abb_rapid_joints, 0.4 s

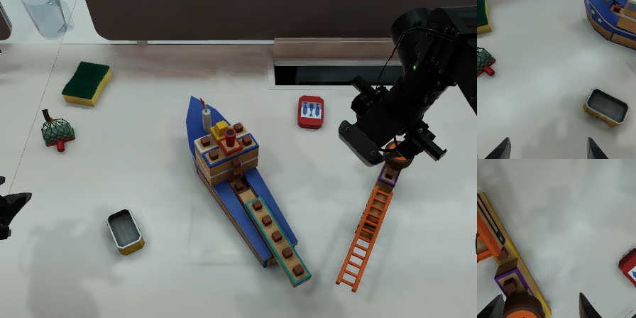R joints 7 122 122 -82 -9 -124, 433 -217 146, 6 17 -98, 73 66 16, 52. L joints 25 63 50 -38 40 40, 305 321 187, 67 -38 -64, -49 -87 0, 51. Camera -3 -8 719, 57 2 -82, 3 -100 0
T_ROB_R: MoveAbsJ [7.4,122.3,122.3,-82.4,-8.8,-124.1], vmax, fine, tool0;
T_ROB_R: g_MoveTo 51.6;
T_ROB_L: MoveAbsJ [24.7,62.8,49.9,-38.2,39.5,40.4], vmax, fine, tool0;
T_ROB_L: g_MoveTo 50.9;

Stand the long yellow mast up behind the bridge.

T_ROB_R: MoveAbsJ [5.1,124.2,120.6,-83.0,-2.2,-143.3], vmax, fine, tool0;
T_ROB_L: g_MoveTo 51.9;
